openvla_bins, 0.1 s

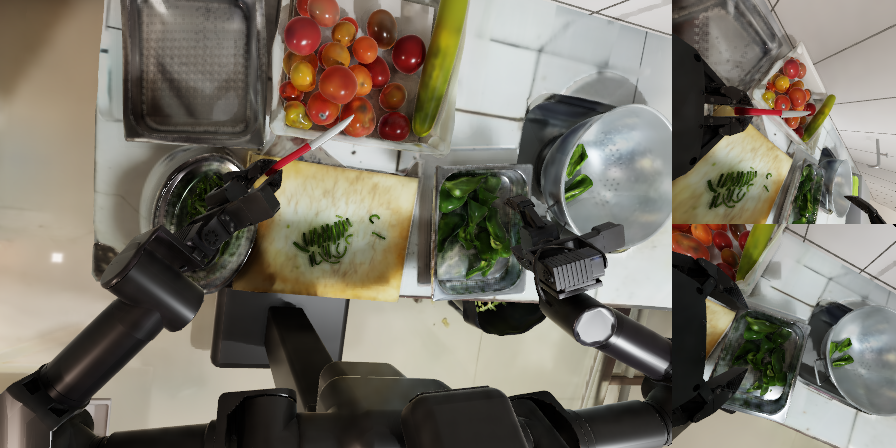R 383 -4 994, -9 -31 95, 27 91 32, 103. L -125 -105 875, 38 -55 74, 50 80 33, 16. Camera 1195, 25 11 -96

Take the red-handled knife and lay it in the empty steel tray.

128 128 128 128 128 128 255 121 118 124 134 131 116 0
